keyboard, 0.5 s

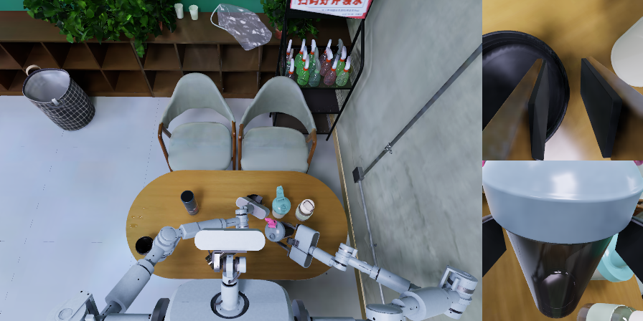R 193 1320 306, -61 58 54, 28 -48 83, 88. L 110 1465 490, 34 85 39, 84 -10 -53, 23. Camera 1526, 0 89 46, 100 0 0

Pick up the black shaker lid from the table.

L> d1 f3 w1 x23
